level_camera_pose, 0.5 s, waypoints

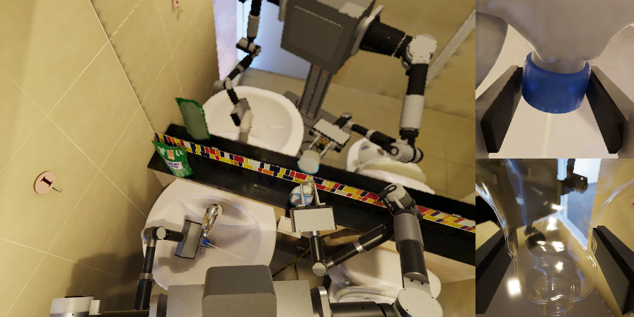R 257 989 423, -7 -22 97, -100 0 -7, 42. L -155 1336 293, 54 84 6, 26 -23 94, 33. Camera 1153, -1 87 49, 100 1 0
R564747356493478597400500493042 L461834323554584506526477594033

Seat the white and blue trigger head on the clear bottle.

R564747356493478597400500493035 L435795329543590511544469584028
